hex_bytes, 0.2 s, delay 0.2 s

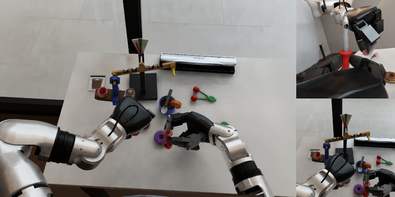R 45 626 247, -90 -11 -42, -44 24 87, 15, tips -12 67 124, -12 90 121, -48 37 56. L -43 632 273, 1 100 -1, 78 0 62, 26, tips 22 69 121, 25 102 127, 51 42 48. Camera 709, -1 86 50, 100 1 0

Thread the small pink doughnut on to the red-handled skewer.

800800800800800800FFF8008008008008008008008008007A38D362982075FA3CFFF800800800800800800800800800
